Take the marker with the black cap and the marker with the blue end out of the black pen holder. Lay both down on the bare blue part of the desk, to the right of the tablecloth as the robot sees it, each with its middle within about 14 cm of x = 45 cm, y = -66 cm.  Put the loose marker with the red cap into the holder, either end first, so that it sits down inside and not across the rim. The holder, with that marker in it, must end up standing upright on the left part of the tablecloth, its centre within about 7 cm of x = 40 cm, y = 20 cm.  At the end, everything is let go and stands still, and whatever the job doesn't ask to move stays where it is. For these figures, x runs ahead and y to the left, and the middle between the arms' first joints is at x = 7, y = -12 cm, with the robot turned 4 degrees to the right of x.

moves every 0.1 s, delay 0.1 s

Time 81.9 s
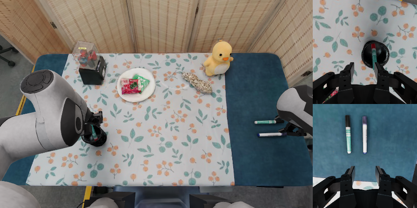C567 R618673301501600499504499400040e566552214 L435670296500600499403500476040e457556191

L500501498
L500501498
L500501498
hold
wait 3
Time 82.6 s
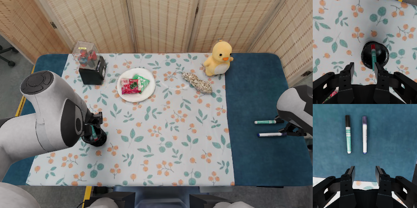C567 R618673301501600499504499400040e566552214 L435670296500600499403500476040e457556191

hold
hold
hold
hold
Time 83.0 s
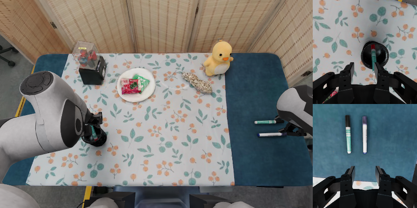C567 R618673301501600499504499400040e566552214 L435670296500600500403500476040e457556190

hold
hold
hold
hold
